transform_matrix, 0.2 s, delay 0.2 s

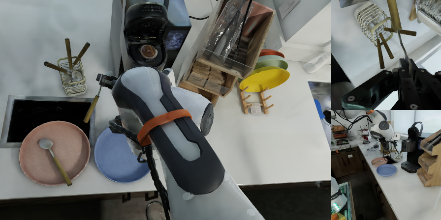R 643 188 251, 58 57 -58, -10 76 64, 9. Camera 300 201 864, 36 -27 -89, -10 -96 25
matrix: -0.807 -0.099 0.582 0.643 0.316 0.760 0.568 0.188 -0.498 0.642 -0.583 0.251; gripper: 0.009

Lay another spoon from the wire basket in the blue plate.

matrix: -0.903 0.369 0.222 0.582 0.430 0.740 0.517 0.131 0.026 0.562 -0.826 0.173; gripper: 0.000
